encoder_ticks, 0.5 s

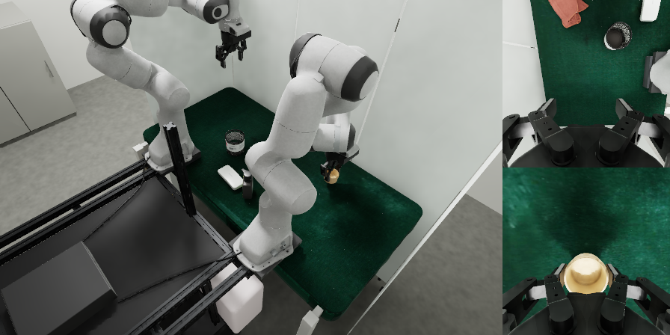R joints -8 12 11 -154 -36 162 85, 383 -273 63, -2 -15 -99, -100 6 1, 55. L joints -1 -41 0 -153 0 113 46, 333 297 358, 3 1 -100, -100 3 -3, 85. Camera -456 -681 1079, 45 49 -75, 74 -68 0
1952,2187,2175,292,1638,3886,3018,55,2037,1576,2046,304,2048,3335,2569,85

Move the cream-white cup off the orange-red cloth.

1974,2254,2122,324,1551,3928,3073,15,2037,1576,2046,304,2048,3335,2569,85
